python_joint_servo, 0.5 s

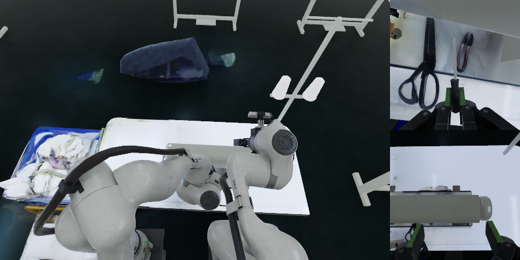R joints -3 -63 -7 -160 -2 127 -5, 353 -283 399, 49 1 -87, 0 -100 -1, 90. L joints -70 -2 15 -155 67 159 -127, 260 -130 108, 44 -7 -90, 17 -97 15, 14. Camera -98 -36 1197, 54 -2 -84, 0 -100 2
right.servo_j([-0.053, -1.093, -0.119, -2.801, -0.034, 2.215, -0.093])
right.gripper.move(0.090)
left.servo_j([-1.230, -0.043, 0.263, -2.707, 1.167, 2.769, -2.223])
left.gripper.move(0.014)

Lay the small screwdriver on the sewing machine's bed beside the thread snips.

left.servo_j([-1.258, 0.305, 0.243, -2.425, 1.567, 2.787, -2.317])
left.gripper.move(0.000)
